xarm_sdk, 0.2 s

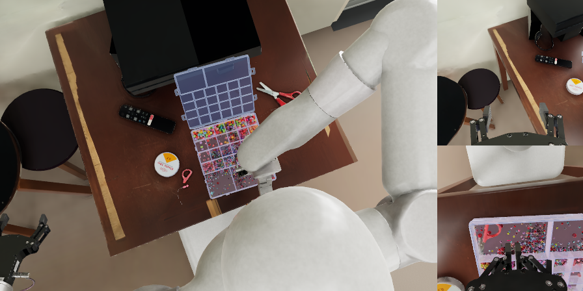R 201 -62 35, -3 0 -100, 8 100 -1, 5. L 256 433 284, 75 -30 -59, -37 -93 -1, 71. Camera 132 61 1108, 15 -6 -99, -36 -93 0
right.set_servo_cartesian([201.1, -62.1, 34.6, -179.6, -1.8, 175.5])
right.set_gripper_position(60)
left.set_servo_cartesian([256.1, 433.3, 283.8, -178.9, -54.1, -22.8])
left.set_gripper_position(850)

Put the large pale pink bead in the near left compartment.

right.set_servo_cartesian([202.1, -60.2, 37.8, -180.0, -1.9, 175.3])
right.set_gripper_position(0)
